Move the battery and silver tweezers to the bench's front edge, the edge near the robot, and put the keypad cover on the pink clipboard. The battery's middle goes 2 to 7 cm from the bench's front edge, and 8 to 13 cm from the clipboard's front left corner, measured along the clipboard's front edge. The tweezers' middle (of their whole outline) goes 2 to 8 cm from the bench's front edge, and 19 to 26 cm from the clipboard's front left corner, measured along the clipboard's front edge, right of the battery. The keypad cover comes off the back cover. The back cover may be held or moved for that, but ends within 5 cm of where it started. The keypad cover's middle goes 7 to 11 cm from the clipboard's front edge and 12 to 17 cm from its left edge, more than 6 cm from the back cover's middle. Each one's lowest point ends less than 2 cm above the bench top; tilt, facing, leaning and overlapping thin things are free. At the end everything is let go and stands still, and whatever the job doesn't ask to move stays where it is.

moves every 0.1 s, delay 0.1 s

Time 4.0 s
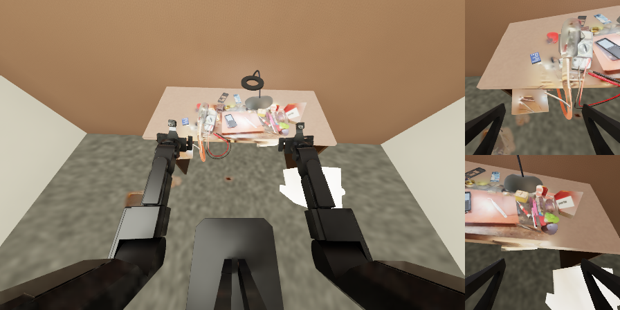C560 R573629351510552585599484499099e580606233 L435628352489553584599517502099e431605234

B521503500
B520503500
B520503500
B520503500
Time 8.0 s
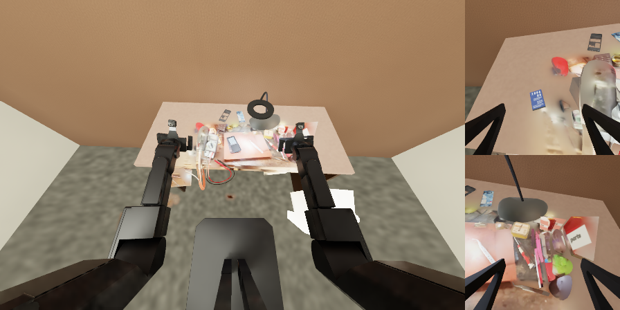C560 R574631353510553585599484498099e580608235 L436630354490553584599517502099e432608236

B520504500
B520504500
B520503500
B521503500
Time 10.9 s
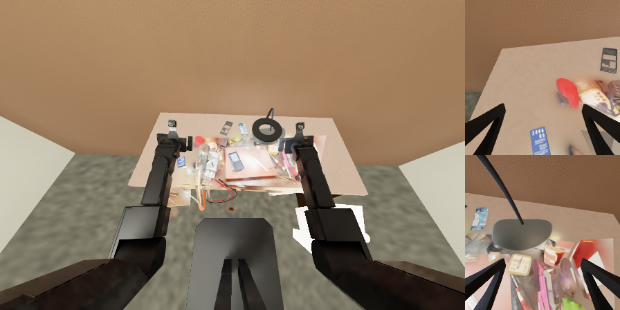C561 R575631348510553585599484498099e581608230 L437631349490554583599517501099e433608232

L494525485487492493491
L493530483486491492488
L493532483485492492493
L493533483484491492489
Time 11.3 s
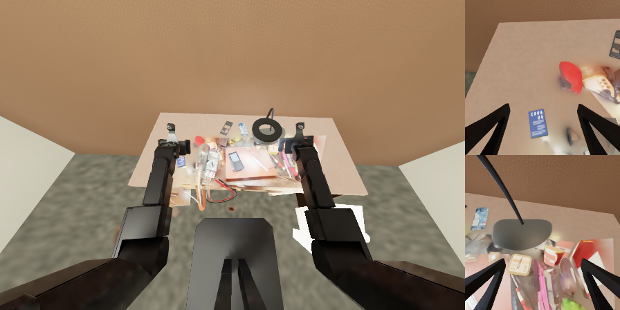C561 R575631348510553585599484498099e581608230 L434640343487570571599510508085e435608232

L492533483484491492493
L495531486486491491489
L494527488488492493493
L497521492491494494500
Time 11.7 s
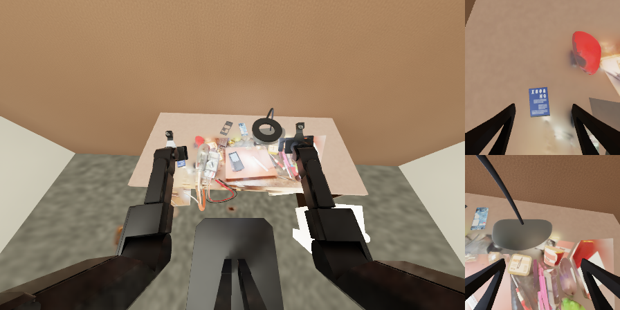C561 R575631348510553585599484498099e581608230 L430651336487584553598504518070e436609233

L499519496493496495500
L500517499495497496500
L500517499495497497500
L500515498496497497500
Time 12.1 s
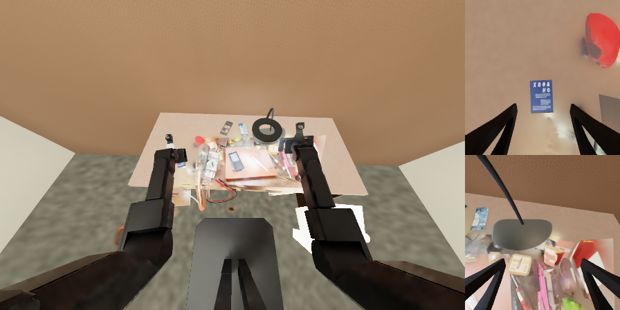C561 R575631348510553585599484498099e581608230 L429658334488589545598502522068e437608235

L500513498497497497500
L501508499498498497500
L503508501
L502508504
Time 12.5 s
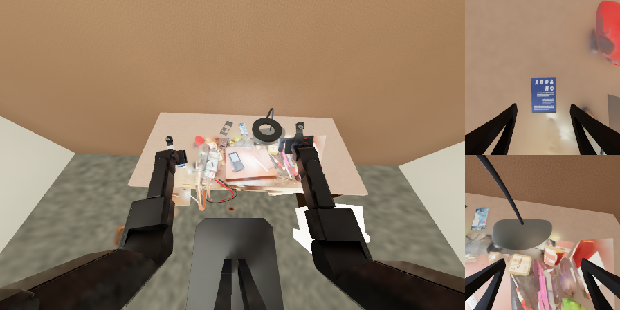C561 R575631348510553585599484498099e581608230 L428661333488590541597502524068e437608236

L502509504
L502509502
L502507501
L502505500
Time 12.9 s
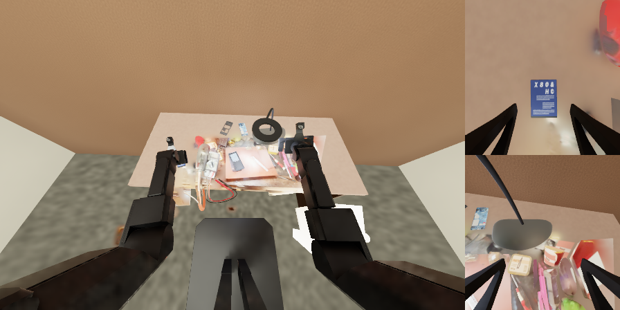C561 R575631348510553585599484498099e581608230 L428663334488590541597502524068e437608237

L502502501
L502501502
L502501502
L502501501
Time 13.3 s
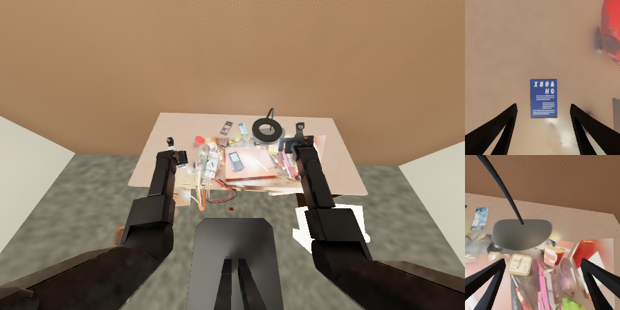C561 R575631348510553585599484498099e581608230 L428664334489591541597501525068e437608237

L502502500
L502501500
hold
hold
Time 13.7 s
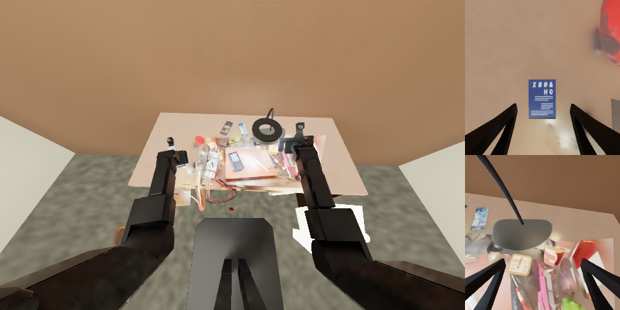C561 R575631348510553585599484498099e581608230 L428664335489591541597500525068e437608238

hold
L499506502
L498510503
L498510501
L498510500
L497509500
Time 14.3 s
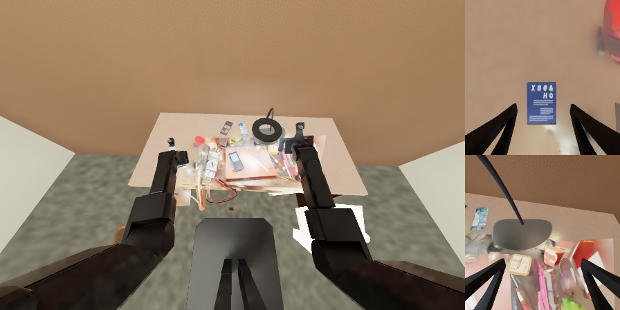C561 R575631348510553585599484498099e581608230 L428667336489590541597500525068e437608239

L497509500
L497507500
L497508500
L497508500
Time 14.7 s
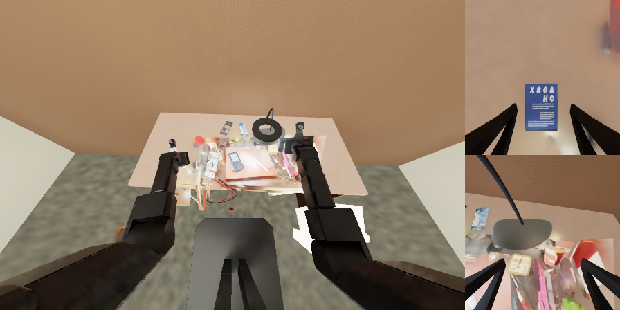C561 R575631348510553585599484498099e581608230 L428670336489590541597500525068e437608240

L496505499
L497502499
L496500499
L496500500
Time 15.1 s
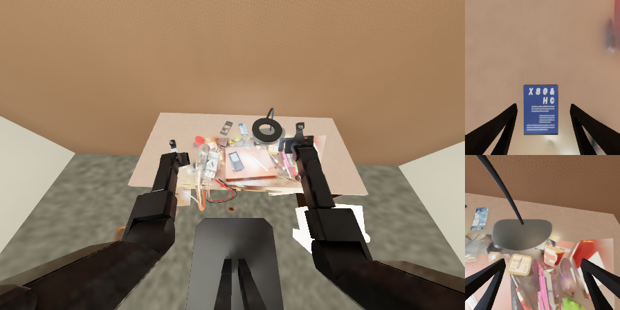C561 R575631348510553585599484498099e581608230 L428672336490591541597500525068e437607241

L496500499
L496500499
L497500500
L497500500
L497500499
L497500500
L497500500
L498500500
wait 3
L500500500500499500495
L500500500500499500495
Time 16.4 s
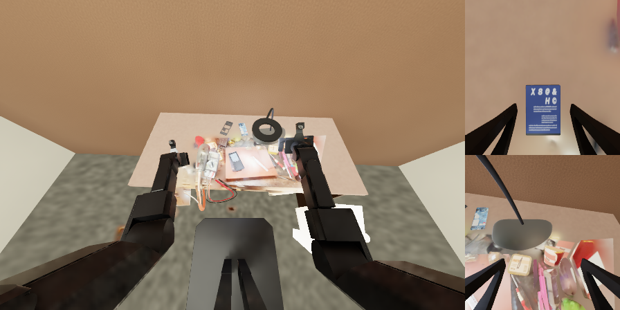C561 R575631348510553585599484498099e581608230 L428672336489591541597500525067e437607241

L501500500500500500490
L501500500500500500490
L500500500500500500490
L501500500500500500490
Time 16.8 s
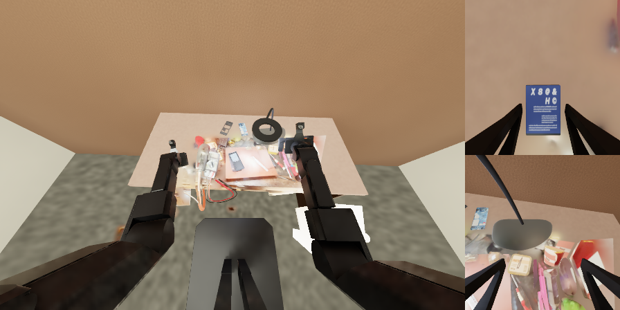C561 R575631348510553585599484498099e581608230 L428672336489591541597500525053e437607241

L500500500500500500490
L501500500500500500490
L501500500500500500490
L501500500500500500495
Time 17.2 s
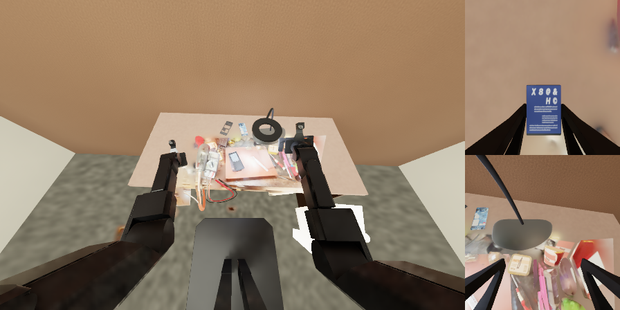C561 R575631348510553585599484498099e581608230 L428672336489591541597500525043e437607241

L500500500500500500495
L500493500500500500495
L500486500500500500505
L507474493501503500500
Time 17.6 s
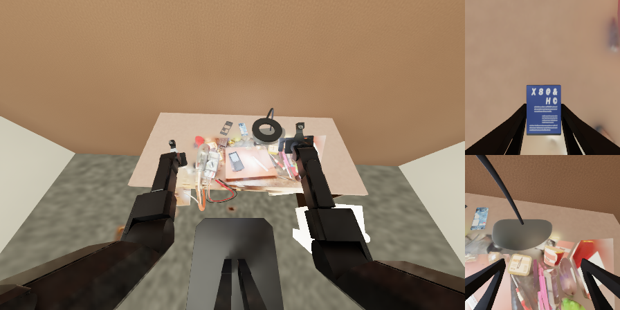C561 R575631348510553585599484498099e581608230 L428671336490591540597500525043e437608240

L512463486502507501500
L522461472503512501500
L530461465503516501500
L534458463503518501500
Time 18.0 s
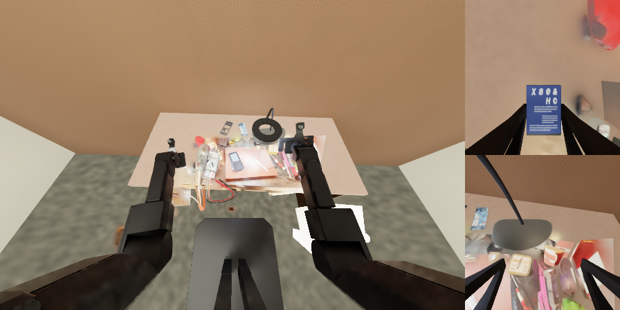C561 R575631348510553585599484498099e581608230 L433660328494592539599500516043e437609231

L534456465504518500500
L531462474505516501500
L530471478504514501500
L532477480502514500500
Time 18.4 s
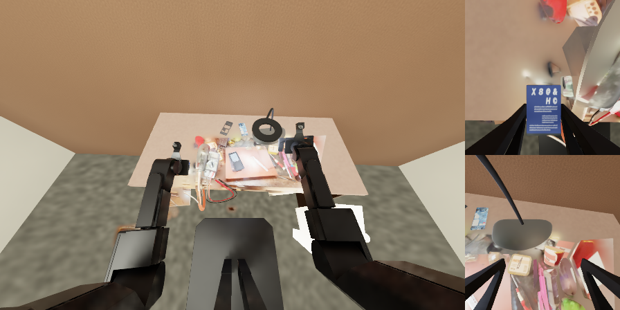C561 R575631348510553585599484498099e581608230 L445648315502591541600500495043e435609217

L523484485502510500500
L526491489502510500500
L533496490501512500500
L541498488500514500500
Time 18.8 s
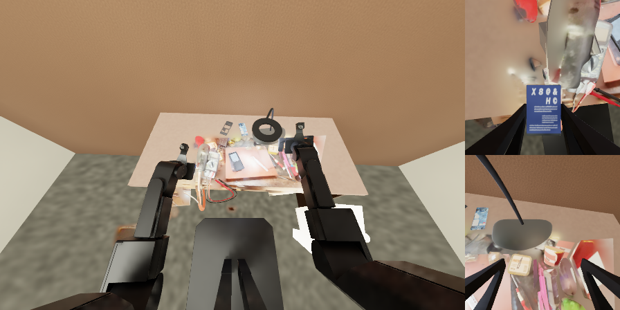C561 R575631348510553585599484498099e581608230 L454643310508591541598500481043e435608213

L530498490500510500500
L531502494500509500500
L537506496501510500500
L547510497500512499500
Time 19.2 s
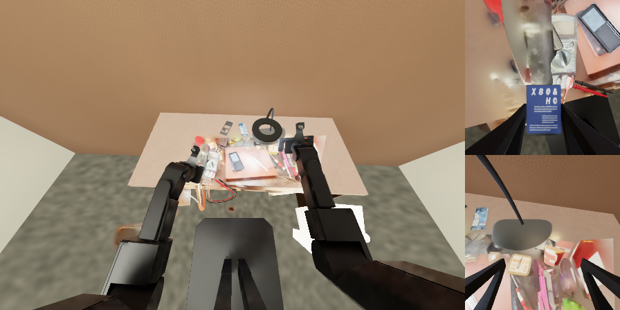C561 R575631348510553585599484498099e581608230 L464644308512591540595501468043e436609213

L535510496499509499500
L532510499499508500500
L534511500500509500500
L546513499499512499500
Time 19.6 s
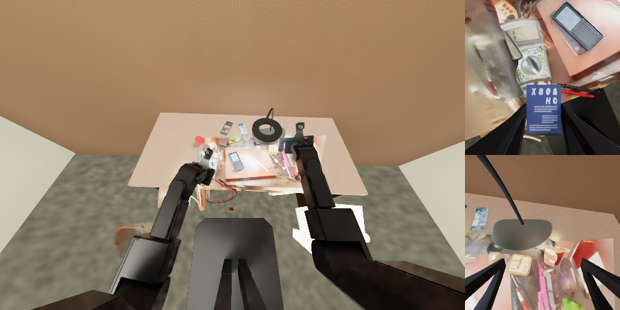C561 R575631348510553585599484498099e581608230 L476647308517591539591501458043e439609215

L534510498499509500500
L532510498499508500500
L535511499500510500500
L545513498499512499500
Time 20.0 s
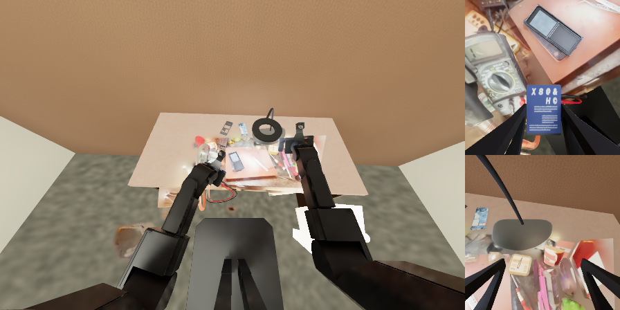C561 R575631348510553585599484498099e581608230 L487651308521591536585501448043e442610220

L534509498499508500500
L532510498499508500500e506501515
L535512498500510500500e505500519
L541514498500513500500
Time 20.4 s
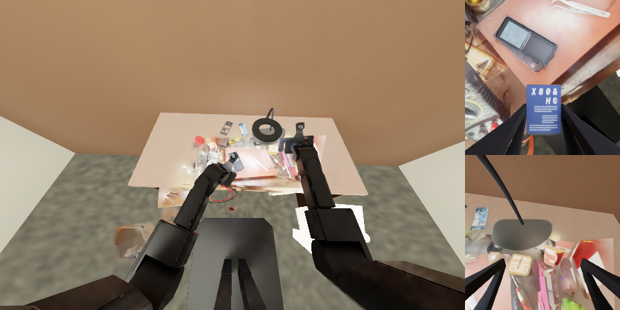C561 R575631348510553585599484498099e581608230 L500654308526590534578500438043e446611225

L529510497499509500500
L531512496499509501500
L534514497500510501500
L536515497499510500500
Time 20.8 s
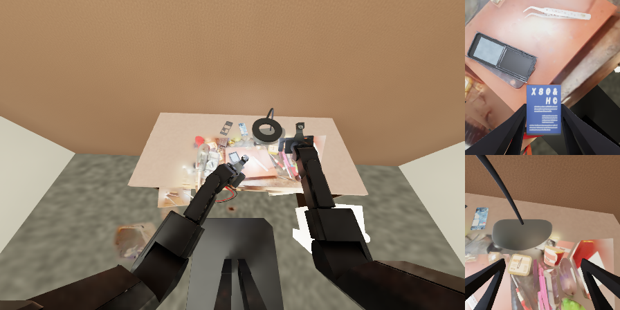C561 R575631348510553585599484498099e581608230 L510658309530590531571501429043e448611231

L525509497499507500500e505498517
L514513496499504501500e500498513
L509516496499503501500
L503520495
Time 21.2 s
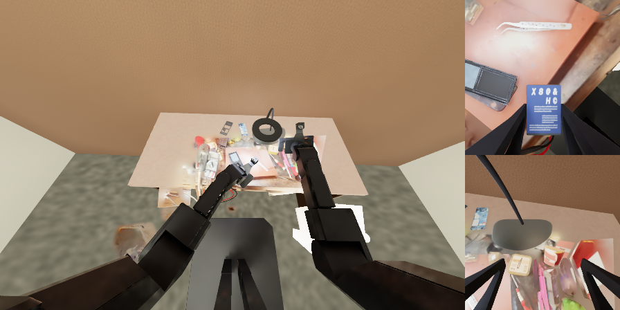C561 R575631348510553585599484498099e581608230 L519662309533590528565500424043e451610237

L504517495
L505512496
L505509497
L505508498e497498508
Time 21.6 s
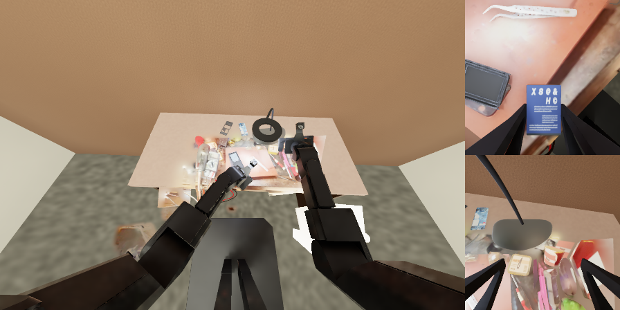C561 R575631348510553585599484498099e581608230 L519667308532591527565499424043e451610239

L505508497e496498508
L504508496
L498510497
L498509496
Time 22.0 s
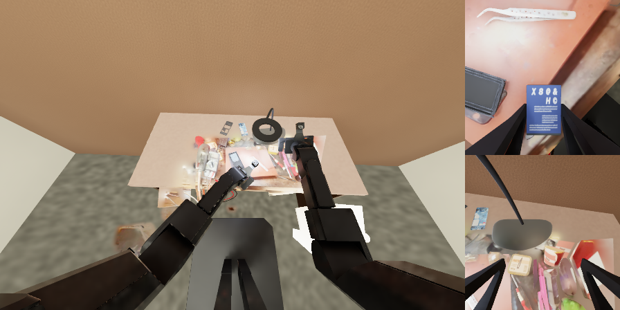C561 R575631348510553585599484498099e581608230 L521669309533590528565500424043e451610241

L499505497
L500502498
L500502498
L500502497
L500502497
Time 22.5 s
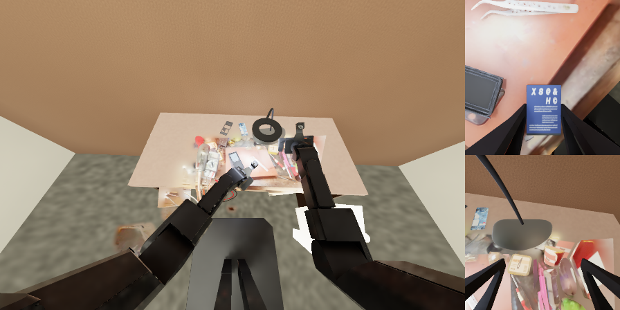C561 R575631348510553585599484498099e581608230 L520670308532591527565500424043e451610241

L499502498
L499502499
hold
hold
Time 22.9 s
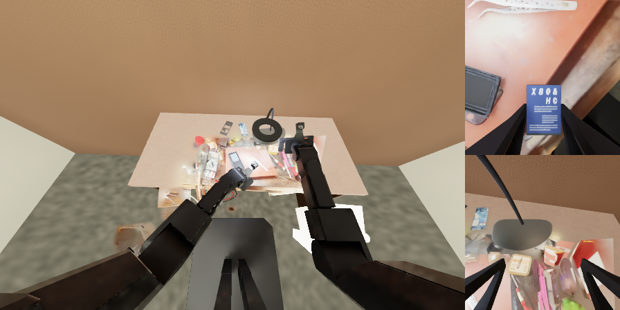C561 R575631348510553585599484498099e581608230 L520671308532591527564500423043e451609241

hold
hold
L500500500500500499519
L500500500500500499519
L499500500500500500514
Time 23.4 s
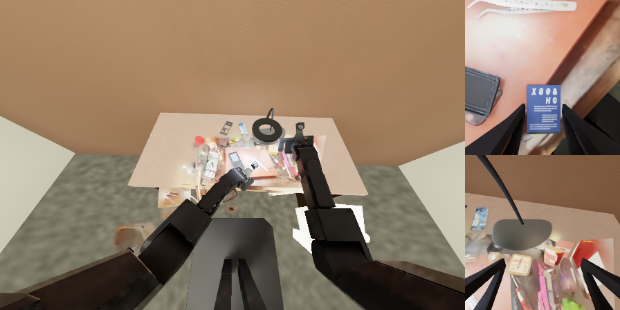C561 R575631348510553585599484498099e581608230 L520671308532591527564500423053e451609241

hold
hold
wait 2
L499494499
L498489498
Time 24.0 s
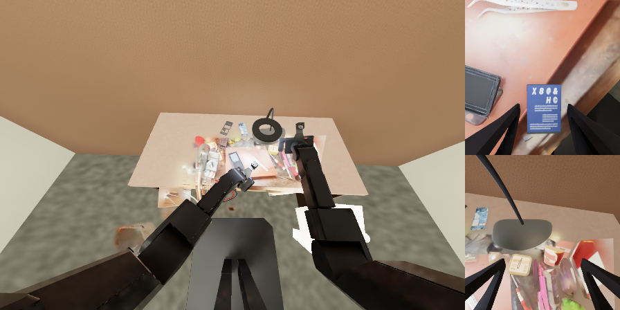C561 R575631348510553585599484498099e581608230 L520671308532591527564500423060e450609241

R496505498498497500500 L491478495501498499500
R493509496495495499500 L486468491501496498500
R497508497496496499500 L489475491501496498500
R494512496495494499486 L482480493502493498500
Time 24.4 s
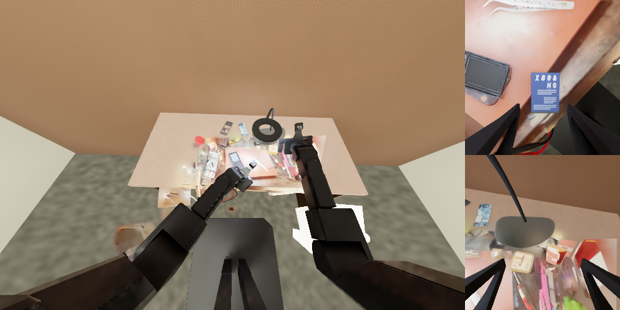C561 R574632348507555583599484502099e582608230 L516665305530592526565500424060e447610237

R489518493492491499486 L475480492502491498500
R488520493491490499492 L469479489501490498500e480500471
R488521492492490499491 L468481486500490499500
R487523491492490498491 L469477489502490499500
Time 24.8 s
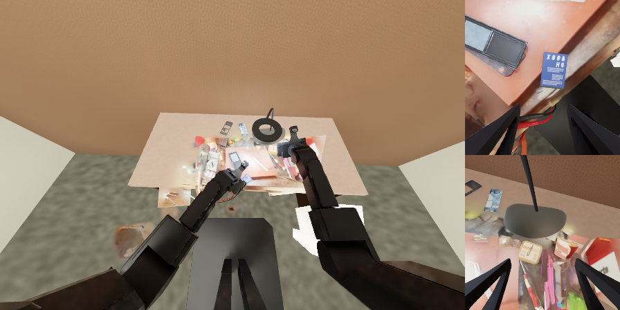C561 R569638345498562578597484516082e585607231 L506659301527592529573500432060e441610228

R487523492491491498495 L471476490502490498500
R486521492491490499491 L470479488502490498500
R486517494492490499491 L468479489502489499500
R488513497493491498494 L469479488501489499500
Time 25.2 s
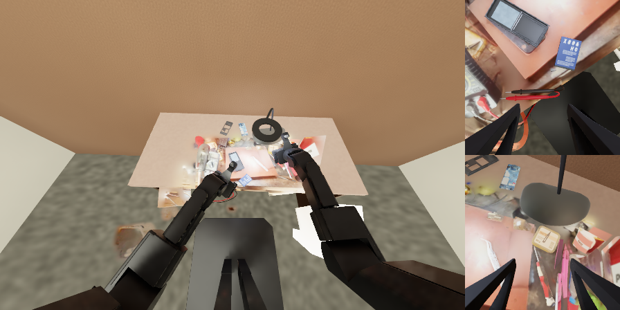C561 R563648340488572569594486531068e587606232 L495652297523591534581501442060e435609218

R485513497492489498490 L469478488501490498500
R483514495490487499490 L468478489502490498500
R490509498493491499494 L475483492502492500500
R491507498493491498491 L484488494501495500500
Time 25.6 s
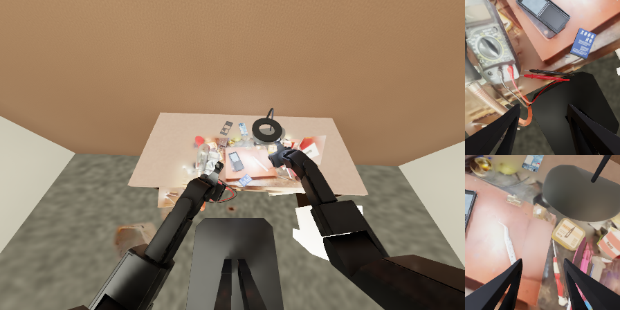C561 R556654337479580557588490547054e590605236 L483646292519591537588501453060e431607209

R485508494490487498491 L489489496501496499500
R480509493490486498485 L490491498501496499500
R481507495491488498491 L494495497
R487505497494492499495 L498496499
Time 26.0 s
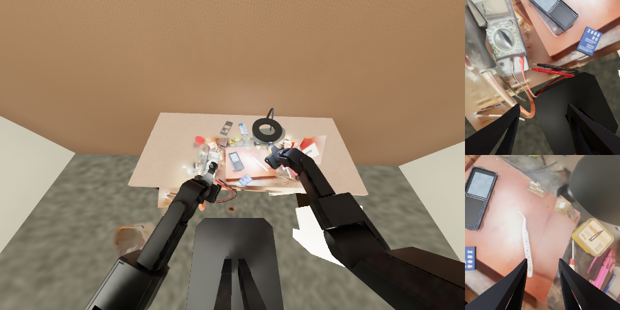C561 R549657332472587541578496562037e591603241 L480644291518591538590501456060e429606206

R489506500496494499494 L499496499
R489508500496495499494 L499497499
R488508501496495500500 L499497499
R489506502497496500500 L499498499
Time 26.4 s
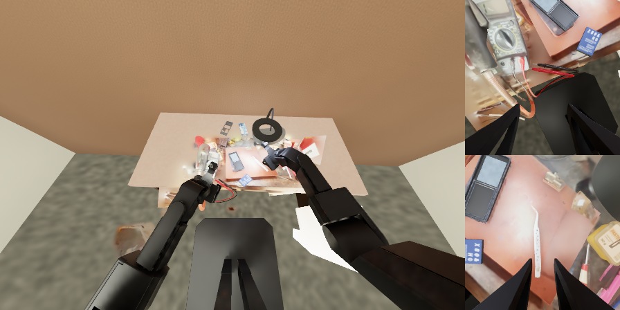C561 R547661330471590532573499569028e590602245 L479644291518591538590501456060e429606206

R489503503498497500500
R489503503
R489504504
R491505505
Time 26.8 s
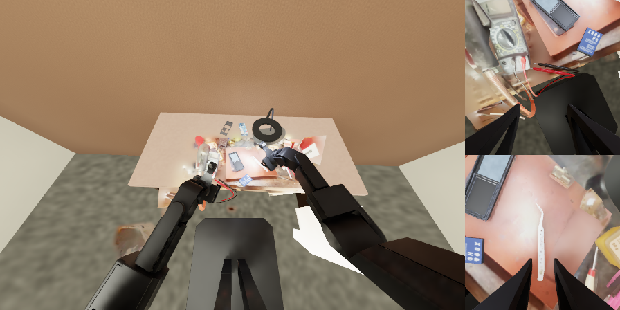C561 R545663330471591529571500571028e590602247 L479643291517591538590501457060e429605205

R491505506
R492502506
R492500505
R492498504
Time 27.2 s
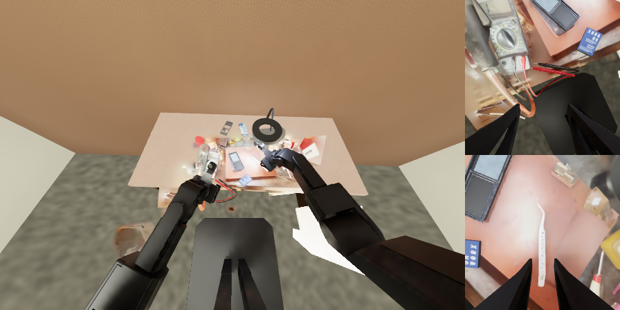C561 R544666330470591528570501571028e589602248 L479643291518591538590501457060e429605205

R492498504
R492497504
R492497504
R494497504
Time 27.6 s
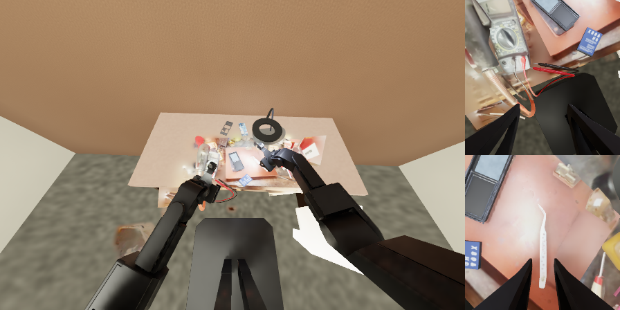C561 R543666330470591528570501571028e589602248 L479643291518591538590501457060e429605205

R498499503
hold
hold
hold
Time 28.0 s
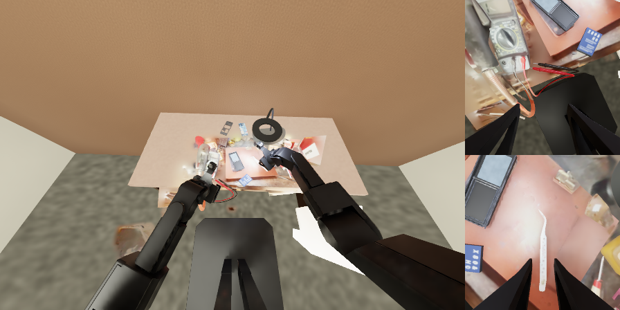C561 R543665331470591529570501572028e588602249 L479643291518591538590500457060e429605205

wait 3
R499505502
R497509504
R497508503
R498507502
R499507501
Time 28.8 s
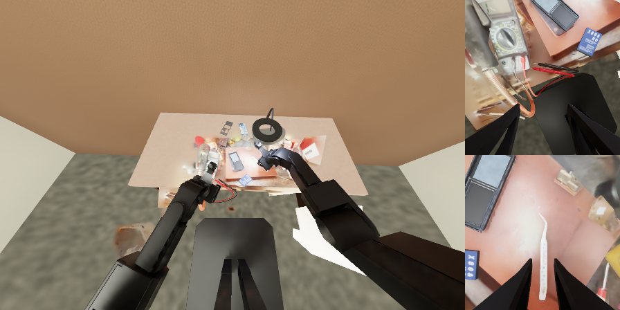C561 R541668333469591529570501572028e587602251 L479643291518591538590500457060e429605205

R499508501
R499507501
R500506501
R500506501
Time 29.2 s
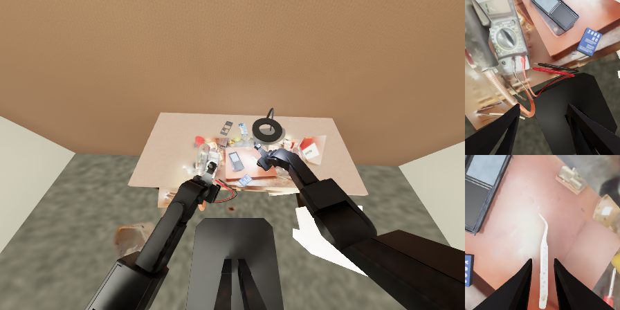C561 R541670333469591529570501572028e586602252 L479643291518591538590500457060e429605205

R500504500
R500502500
hold
hold
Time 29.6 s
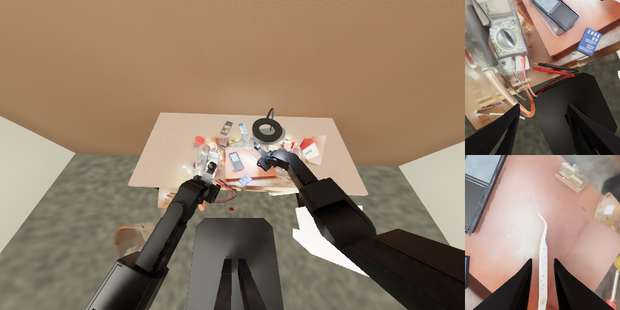C561 R541671333470591529570501572028e586601253 L479643291518591538590500457060e429605205

R500501500500501500495
R500501500500501500495
R500501499500500500490
R499501499500500501490
R500501499500500500490
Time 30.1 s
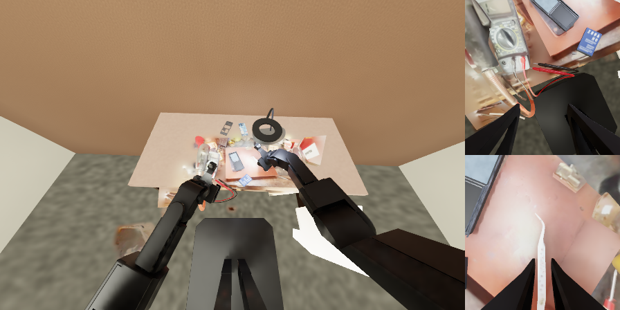C561 R541671334470591529570500571017e586601253 L479643291518591538590500457060e429605205

R500501499499500500493
R500500499500500500494
R500500499500500500495
R500500499500500500495
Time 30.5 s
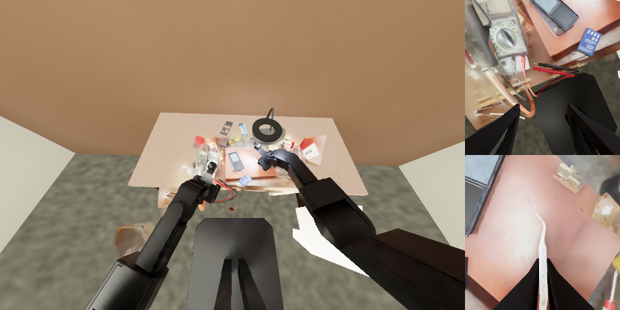C561 R541671334470591529570500571009e586601253 L479643291518591538590500457060e429605205

R500500499500500500495
R500495499500500500505
R500489499
R502482495501497501500
